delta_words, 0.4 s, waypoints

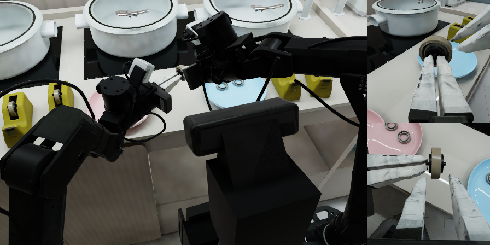R 16 458 538, -48 62 63, 79 0 61, 28. L -20 483 549, 65 0 76, 76 0 -65, 4. Camera 658, 0 77 64, 100 0 0

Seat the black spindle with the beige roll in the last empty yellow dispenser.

R left 6 down 10 away 10 tipaway 0 close 1 L tipaway 0 close 4
